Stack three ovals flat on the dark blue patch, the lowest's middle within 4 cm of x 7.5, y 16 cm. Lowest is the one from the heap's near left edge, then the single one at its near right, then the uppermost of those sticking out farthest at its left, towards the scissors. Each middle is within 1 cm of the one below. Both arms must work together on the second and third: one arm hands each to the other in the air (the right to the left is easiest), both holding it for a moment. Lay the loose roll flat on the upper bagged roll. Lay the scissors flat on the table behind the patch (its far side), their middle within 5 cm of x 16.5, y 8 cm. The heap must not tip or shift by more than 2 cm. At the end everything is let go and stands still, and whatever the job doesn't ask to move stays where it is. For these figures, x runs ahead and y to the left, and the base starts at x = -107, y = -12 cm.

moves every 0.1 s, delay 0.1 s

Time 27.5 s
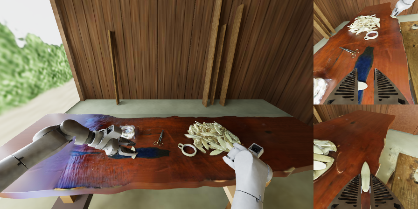C527 R621649366560571536554498416023e531600264 L468633381567566535531518407046e384565270 E500527

R457480530501472495500
R455484525501470494500
R452490514501467493500
R449494506502465493500
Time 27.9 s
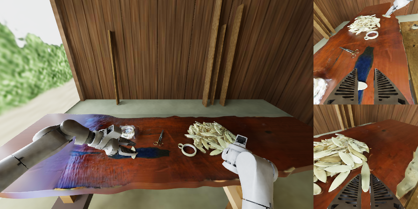C527 R601642378544566560583496444023e541605254 L468633381567566535531518407046e384565270 E500527

R449498499501464493500
R448499498501464492500
R448498499502464492500e586491467
R446498498502463492500e587481479
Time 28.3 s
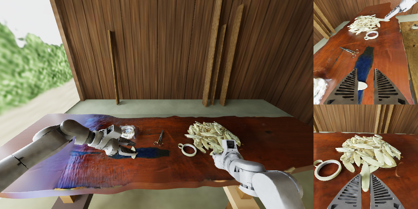C527 R578641378513562577599490492023e567608238 L468633381567566535531518407046e384565270 E500527

R447498498502463491500
R445500499502463492500
R446499501502463493500
R449497504503463492500
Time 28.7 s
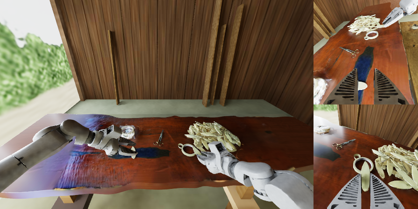C527 R554642376475561575588482544023e596599236 L468633381567566535531518407046e384565270 E500527

R450493510504464492500 L510501501501504500500
R450491513504464492500 L521502501502507500500
R451485519505464493500 L532498506505511500500
R451481524506465494500 L540498506506514501500
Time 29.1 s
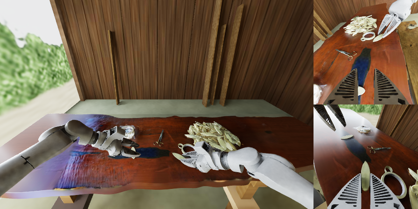C527 R531645374445565553551476583023e609590253 L474635380569565530524519405046e386567274 E500527

R455478526507468495500 L543496508507514501500
R455476525507471496500 L543495509507514500500
R466479521505479497500 L534495507505511500500
R476481517504486499500 L524495507504508500500
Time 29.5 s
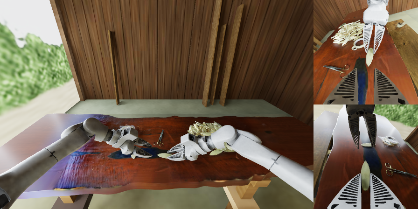C527 R514643378431568527509470595023e603588276 L491636381574564521505525403046e393570284 E500527

R488488510503493500500 L512497505503504500500
R495492506502498500500 L503497503e500495505
R499496503 L499499502e498495502
R499498502 L499496503
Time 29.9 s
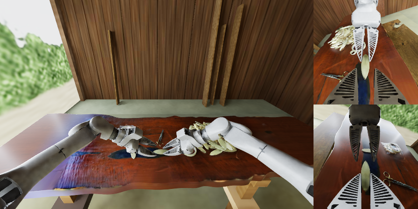C527 R509640382429567523500468595023e598587284 L495636381575564519501527404046e395570287 E500527

R499498502 L500497502
R499498502 L500497502
R500498501 L500498501
hold
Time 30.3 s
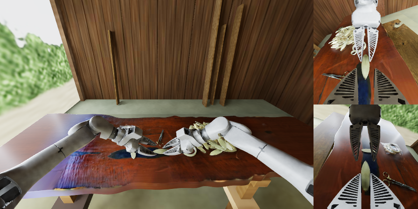C527 R509640382429567523500468595023e598587284 L495635382575564519501528404046e395570288 E500527

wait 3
L504504502
L508507503
L509510504500501501500
L509509504
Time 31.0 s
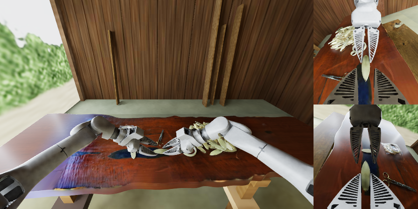C527 R509639382430567523500468595023e598586284 L497636382575564519500528404046e396570289 E500527

L506506503
L503505502e501496505
L501504502e499494505
L499501503
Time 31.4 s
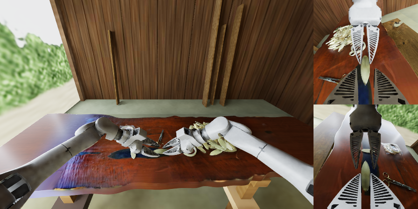C527 R509639382430567523500468595023e598586284 L500638383575564518499528404046e398570291 E500527

L499501501500500500495
L500502500500500500495
L500501500499500500490
L500502500499500500490
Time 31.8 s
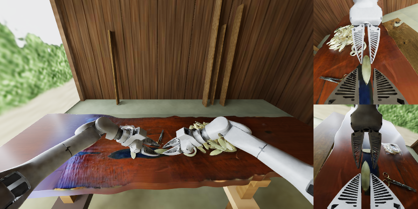C527 R509639382430567523500468595023e598586284 L500638384574564518499529404039e398570291 E500527

L500501499499500500490
L501501498500500500490
L501501499500500500490
L500500500500500500490
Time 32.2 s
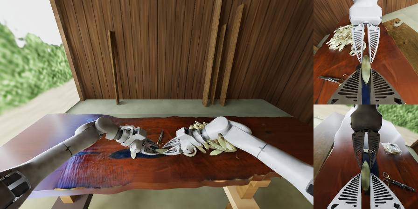C527 R509639382430567523500468595023e598586284 L500638383574564518499528404022e398569292 E500527

L500500501500500500490
L500500501500500500495
L500500501500500500495
L500500500500500500495
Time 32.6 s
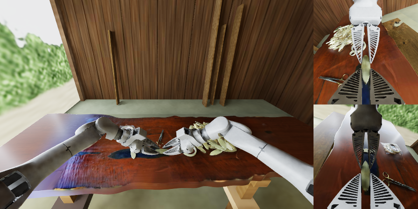C527 R509639382430567523500468595023e598586284 L500639383574564518499528404021e398570292 E500527

L500500500500500500505
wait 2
R499500500500500500523
R499500500500500500523
R500500500500500500514
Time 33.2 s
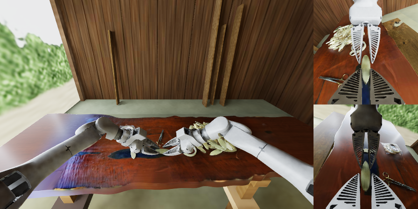C527 R509639382430567523500468595037e598586284 L500639383574564518499528404021e398570292 E500527

hold
hold
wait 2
R509492498
R518484496
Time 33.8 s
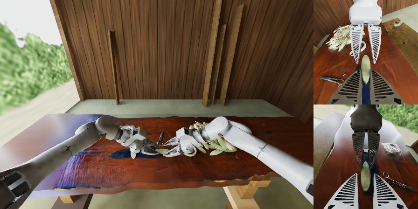C527 R510639382430567523500467595044e599586283 L500639383574564518499528404021e398570291 E500527

R527487506501514502500 L496500502499494499500
R531496515502526503500 L493499503499489498500
R530510514500531503500 L487502501497481497500
R526514516500533503500 L483503500495474496500
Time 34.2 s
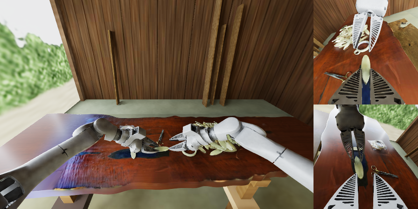C527 R519633388436564543524464590044e604587275 L498636386573562527511528405021e395571287 E500527

R524514517501534504514 L481509497494470496500
R521512518501534505514 L481513495493468496500
R520510518501534505524 L483516494493468495500
R520506519501534506519 L487515494493468494500
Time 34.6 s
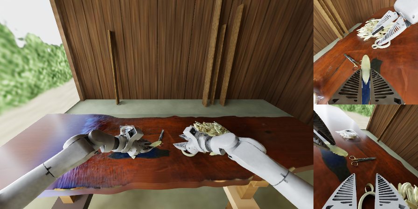C527 R530636398462559571566463566060e596596265 L488636390559560555554522419021e393578273 E500527

R521504521502535506528 L489515494493468494500
R520504523502535505520 L490513495494468493500
R520508523502535506521 L491511497494467493500
R519508524503535506514 L492510498494467493500
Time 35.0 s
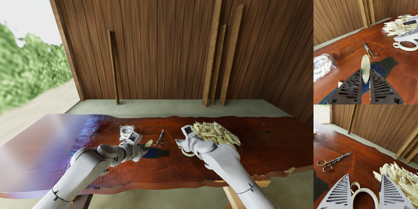C527 R540637408499554584591465523093e568606263 L480640392531561573587512453021e409596262 E500527

R518508525503535506511 L491507500495467493500
R516509526503534506506 L490508500495466492500
R513509524503530506500 L492510500495470493500
R510508522503527505500 L495508500496473493500
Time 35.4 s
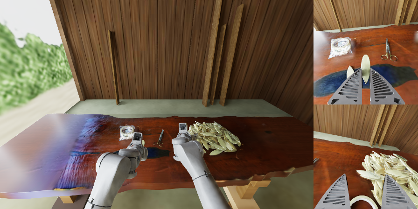C527 R550642418538552577592471475105e536600271 L473643393499564577600503498021e441608258 E500527

R507503518502520503500 L495505501498481495500
R501499514502512502500 L499503501498488497500e518497505
R502497508502506501500 L497502500499493499500e503499505
R501498503 L499499502
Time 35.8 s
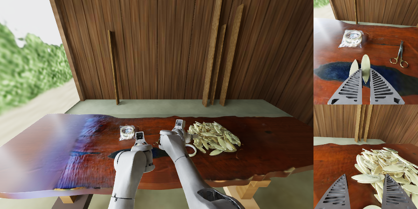C527 R552644424554551567584475452106e525588284 L470645393484567572597498523021e457607258 E500527

R502500500
R503501500
R503501500
hold
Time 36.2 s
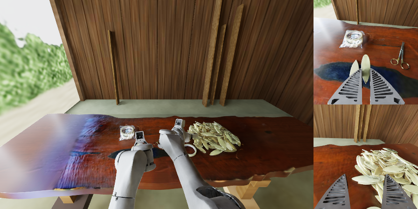C527 R552644424554551567583475451106e524587285 L470645393483567572597498524021e457607258 E500527

hold
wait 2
L492503498
L484505495
L478506493
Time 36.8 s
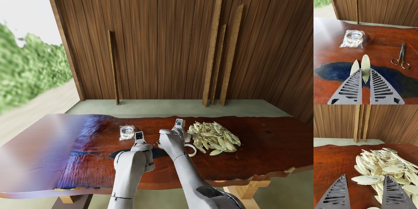C527 R553644424555551566583475450106e524587285 L469646393483567572597498524021e456608258 E500527

L478507492500501500500
L484510494e479503493
L491512496e482502495
L492509498
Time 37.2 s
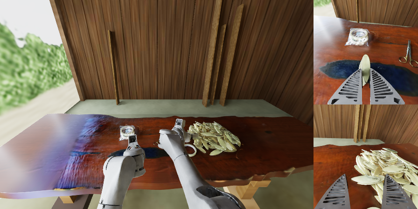C527 R553644424555551566583475450106e524587285 L462649391484567573597497523021e450609254 E500527

L497506498
L500504499
L501503500
L501502500500501500514
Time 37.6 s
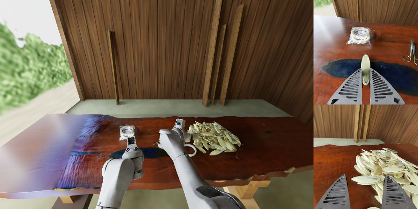C527 R553644424555551566583475450106e524587285 L461651390484567573597498524021e448609254 E500527

L501501500500501500511
L501501499500500500506
hold
hold
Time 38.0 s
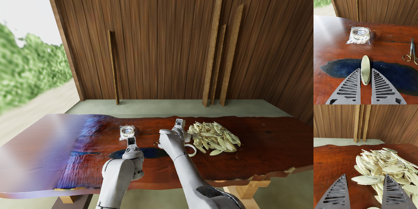C527 R553644424555551566583475450106e524587286 L461651390484567573597498523031e447609254 E500527

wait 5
R503506503 L500490496
R507511506 L501481491
R508512508 L503477489500500500508
R508511509 L504479490500501500508
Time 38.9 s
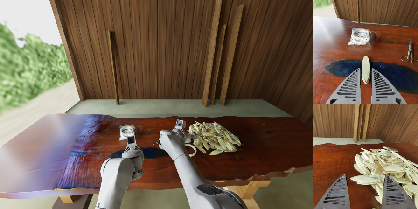C527 R554647425555551566583475450106e525586287 L461646388483567573597498524032e449609253 E500527

R505507507 L503488494500501499505
R503503505 L502497497
R502502504
R502503503
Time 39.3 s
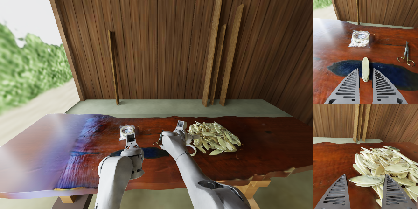C527 R556649428555551566583475450106e527585290 L462643386484567573597498523038e451609252 E500527

R501502502
hold
R499500501500500501495
R499500501500500501495
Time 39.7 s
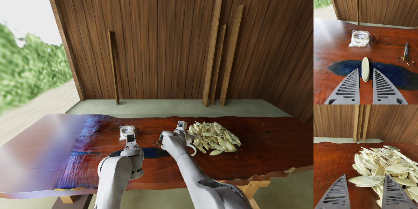C527 R557650428555551566583475450105e527585290 L462643386484567573597498523038e451609252 E500527

R500500501500500500490e505503501
R499500501500500500490e505503500
R502500500500500499490
R501500499500500499490
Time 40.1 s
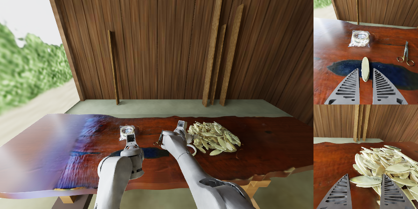C527 R557650428554552566583476450092e528585291 L462643386484567573597497523038e451609252 E500527

R501500499500500499495
R500501499500500500495
R500501499500500500495
R500501499500500500505
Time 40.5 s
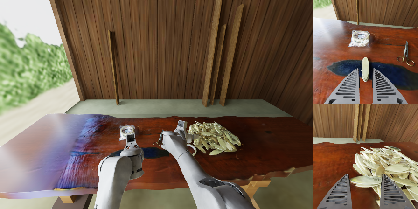C527 R557650428555551566583476450092e528585291 L462643386484567573597497523038e451609252 E500527

hold
hold
R497500497
R496499494
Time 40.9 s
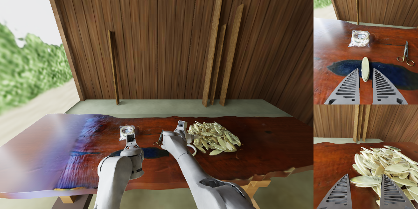C527 R557650428555551566583476450092e528586290 L462643386484567573597497523038e451609252 E500527

R495499493
R495500494
R497500496
R498500498
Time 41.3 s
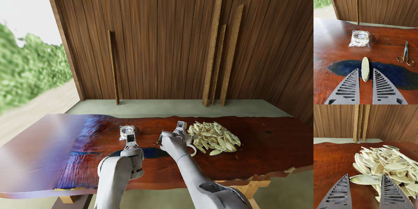C527 R556649426555551566583476450092e528587288 L462643386484567573597497523038e451609252 E500527

hold
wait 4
R495495493
R491490486
R485484482500496501500
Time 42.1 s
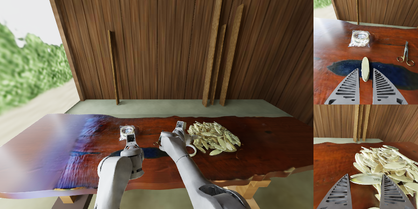C527 R554647424555551566583476450092e527589285 L462643386484567573597497523038e451609252 E500527

R482480482500492501500
R478489482501486503500
R476499482501481504500
R477505481501480504500
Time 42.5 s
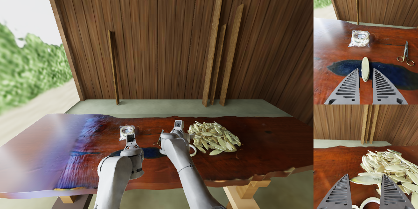C527 R545640418542551575591479463092e529596273 L462643386484567573597497523038e451609252 E500527

R477505481501480503500
R476504482501480503500
R476503482502480504500
R475502483502480504500
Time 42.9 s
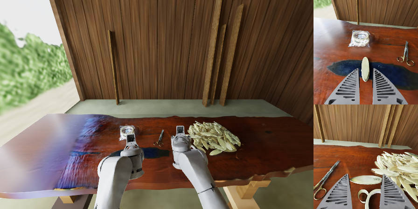C527 R534640411516551585598485491092e543605260 L462643386484567573597497523038e450609252 E500527

R475502483502479503500
R475500484502479503500 L508498502502505501500
R475500483502480503500 L516495504504511502500
R476500484502480504500 L528491506508520502500
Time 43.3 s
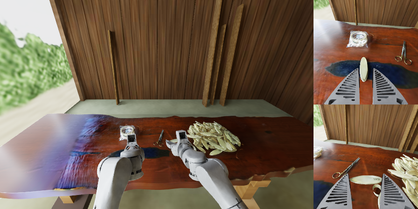C527 R523640403487549586598491520092e559609253 L464642386488566574598498518038e447609252 E500527

R478500485502480504500 L536488508510527503500
R480498486502481503500 L536485508504530505500e437486526
R480498487502481503500 L536480510498531506500e449478552
R487499491502486503500 L524477512496523506500
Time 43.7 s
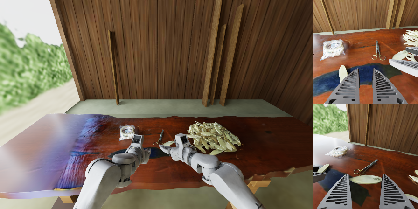C527 R511641396459545579588495548092e573608251 L482638388517561577598499479038e427605256 E500527

R493497496502491502500 L513481512495515505500
R492495498502492502500 L513486509494512504500
R491495498502492502500 L506486512494510506500
R490496497501492502500 L504488514494511506500e471447556
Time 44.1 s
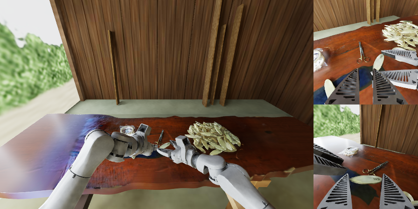C527 R507641393447543573580497560092e579607252 L493633389533569564589500455038e415594278 E500527

R489496496501492502500 L505488516494512506500
R489495496501492502500 L511491516492513507500
R489496496501491502500 L519495513489515507500
R494496499501495501500 L512495517492511506500
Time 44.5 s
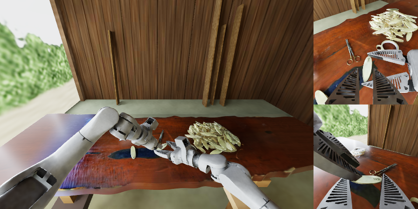C527 R503641390438541567573498569092e582606254 L501634389539580545577498437038e409574299 E500527

R499495503 L507494518496507504500
R499496502 L504496512499503503500e505473517
R499496502 L500494509e500485507
R499496502 L497494509
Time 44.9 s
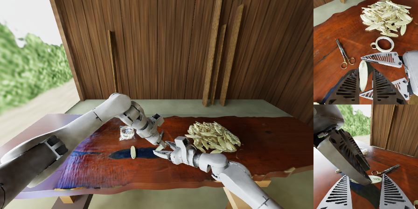C527 R502641390436541565571498570092e583605255 L505634392539585535571497429038e413559311 E500527

R500496502 L498498505
R500496502 L499499503
R500497501 L499499503
L499499502
